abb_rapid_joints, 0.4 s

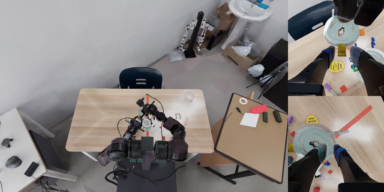R joints 49 11 -58 82 32 0 -66, 370 25 181, 42 23 -88, 77 -60 21, 11. L joints 0 -34 41 98 -11 16 -1, 310 65 165, 89 -39 -25, -45 -86 -25, 26. Camera -195 22 1337, 51 1 -86, 2 -100 0
T_ROB_R: MoveAbsJ [49.5,10.7,-58.4,81.9,32.1,-0.4,-66.3], vmax, fine, tool0;
T_ROB_R: g_MoveTo 11.4;
T_ROB_L: MoveAbsJ [-0.5,-33.7,41.2,97.7,-10.9,16.3,-1.2], vmax, fine, tool0;
T_ROB_L: g_MoveTo 25.8;

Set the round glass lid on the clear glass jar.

T_ROB_R: MoveAbsJ [49.5,10.7,-58.4,81.9,32.0,-0.4,-66.2], vmax, fine, tool0;
T_ROB_R: g_MoveTo 0.0;
T_ROB_L: MoveAbsJ [6.2,-38.7,39.9,103.8,-11.3,18.8,-2.9], vmax, fine, tool0;
T_ROB_L: g_MoveTo 26.1;
